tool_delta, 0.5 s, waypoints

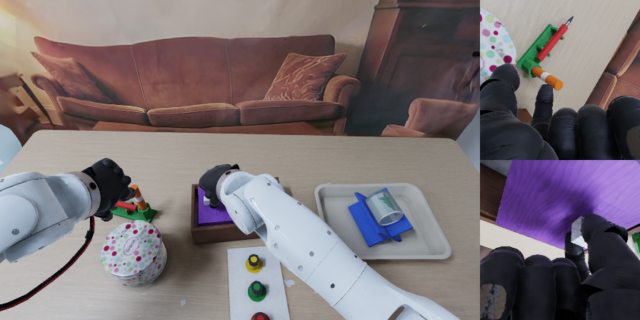R -80 598 422, -50 86 -10, 11 -5 -99, 12, tips 14 -136 185, 8 -159 186, -6 -136 119, 4 -134 105, 26 -135 103. L -284 508 345, -16 99 -3, 26 7 96, 38, tips 11 129 194, 16 178 192, -1 143 106, 14 142 90, 39 133 86. Camera 686, -1 73 69, 100 1 0

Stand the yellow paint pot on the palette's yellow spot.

R507500514499500500488t500500500i500500500 L500500500500500500503t500500500i500500500l500500500
